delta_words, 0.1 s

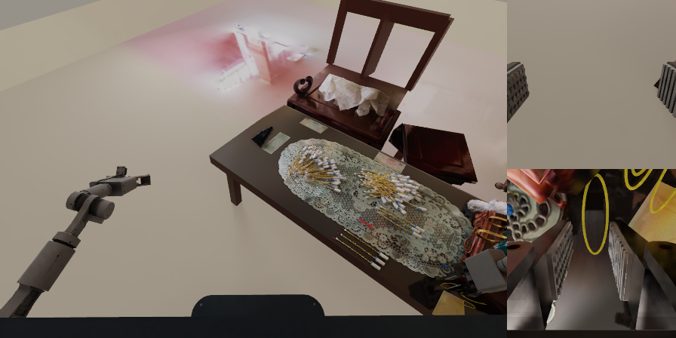R 657 884 193, -6 100 2, -6 1 -100, 25. L -451 735 534, -3 69 72, 100 2 2, 81. Base. Camera 912, -1 79 61, 100 1 0

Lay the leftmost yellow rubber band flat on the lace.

R left 1 down 3 near 2 tipaway 0 open 2 L tipaway 0 B500500500
